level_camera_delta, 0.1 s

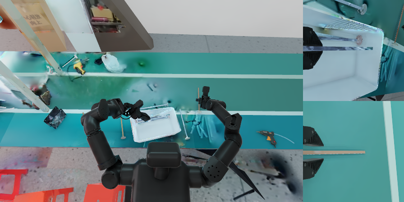R 445 1262 750, 8 82 57, 99 0 -14, 27. L -26 1201 540, 65 76 3, 20 -14 -97, 9. Camera 1318, 0 86 51, 100 0 0

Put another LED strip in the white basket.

R500505499500499499502 L500512500500500500491
